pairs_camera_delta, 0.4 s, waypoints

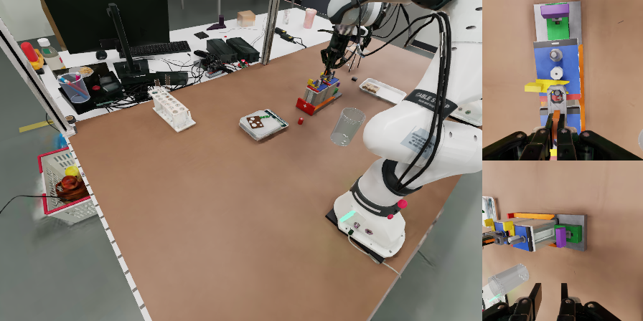R 616 -574 1163, -38 90 21, 56 5 83, 27. L 412 -424 1073, -8 66 75, 67 59 -45, 8. Camera 672, 8 -66 -75

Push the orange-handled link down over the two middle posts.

R: position x=+0 y=+0 z=+0 grip=+1 | L: position x=+1 y=+8 z=+11 rotation rx=+0.4 ry=+0.2 rz=-0.2 grip=-7
